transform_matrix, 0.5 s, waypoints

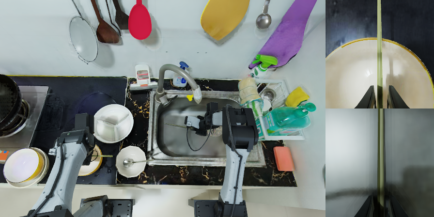R 407 -171 15, 15 42 -89, 98 -16 9, 16. L 200 336 262, -2 44 -90, 100 0 -2, 15. Camera 63 14 1003, 43 -1 -90, 1 -100 1
right matrix: 0.105 0.984 0.147 0.407 0.892 -0.158 0.424 -0.171 0.441 0.087 -0.893 0.015; gripper: 0.016
left matrix: 0.013 1.000 -0.018 0.200 0.899 -0.004 0.438 0.336 0.438 -0.022 -0.899 0.262; gripper: 0.015

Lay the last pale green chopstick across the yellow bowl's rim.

right matrix: 0.106 0.984 0.146 0.408 0.895 -0.159 0.418 -0.172 0.434 0.086 -0.897 0.036; gripper: 0.000
left matrix: 0.012 1.000 -0.017 0.201 0.899 -0.004 0.438 0.336 0.438 -0.021 -0.899 0.262; gripper: 0.014
